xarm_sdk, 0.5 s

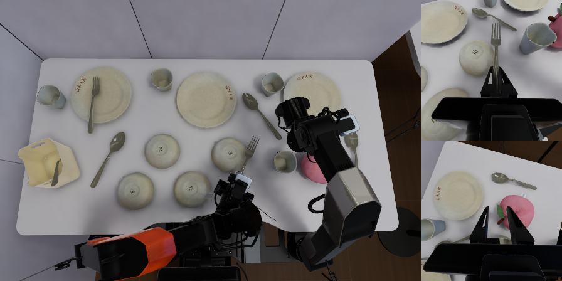R 334 -347 139, 22 -67 -71, -95 -31 0, 34. L 228 -108 66, 75 -32 -57, -41 -91 -1, 12. Camera 152 -2 850, 23 -2 -97, 1 -100 2
right.set_servo_cartesian([334.0, -347.2, 139.1, -179.8, -44.9, -72.2])
right.set_gripper_position(307)
left.set_servo_cartesian([227.6, -108.1, 65.9, -178.6, -54.9, -25.1])
left.set_gripper_position(105)

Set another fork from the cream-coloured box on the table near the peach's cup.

right.set_servo_cartesian([333.9, -347.3, 138.9, -179.7, -45.0, -72.3])
right.set_gripper_position(309)
left.set_servo_cartesian([224.9, -144.5, 36.9, -180.5, -57.4, -27.3])
left.set_gripper_position(0)
